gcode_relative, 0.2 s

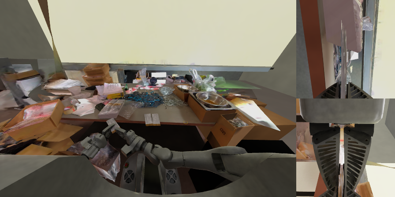R 185 262 40, 52 85 0, 0 0 100, 6. L 224 299 40, 94 -33 0, 0 0 100, 8. Base. Camera -237 23 564, 86 0 -51, 0 -100 0

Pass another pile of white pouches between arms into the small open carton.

T1 G91 G1 X0.0 Y0.0 Z0.0 A0.0 B0.0 C0.0 S28.1
T2 G91 G1 X0.7 Y2.0 Z0.4 A0.1 B0.0 C0.3 S1.3
